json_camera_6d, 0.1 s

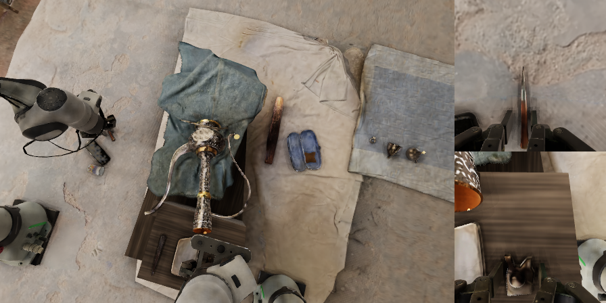R -34 289 670, 2 18 98, 96 26 -7, 47. L -469 -78 1056, 0 16 99, 87 -48 8, 26. Camera 1045, 0 -17 -99
{"right": {"position": [-0.034, 0.289, 0.670], "rotation": [0.264, -0.950, 0.167, 0.964, 0.256, -0.068], "gripper": 0.047}, "left": {"position": [-0.469, -0.078, 1.056], "rotation": [-0.490, -0.860, 0.142, 0.872, -0.483, 0.081], "gripper": 0.026}}

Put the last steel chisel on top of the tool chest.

{"right": {"position": [-0.038, 0.292, 0.671], "rotation": [0.264, -0.951, 0.159, 0.965, 0.260, -0.048], "gripper": 0.008}, "left": {"position": [-0.465, -0.078, 1.061], "rotation": [-0.496, -0.855, 0.149, 0.868, -0.488, 0.087], "gripper": 0.000}}
